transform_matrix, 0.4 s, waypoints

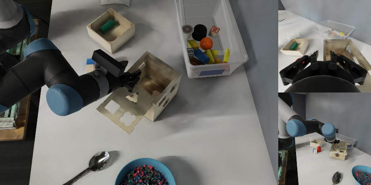R 538 -166 139, 56 61 -56, 73 -68 -1, 45. Camera 542 -604 841, 2 45 -89, 100 -6 -1
matrix: 0.383 0.733 0.562 0.538 0.406 -0.680 0.611 -0.166 0.830 -0.006 -0.558 0.139; gripper: 0.045

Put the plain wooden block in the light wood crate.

matrix: 0.378 0.734 0.565 0.529 0.412 -0.680 0.607 -0.178 0.829 0.003 -0.559 0.203
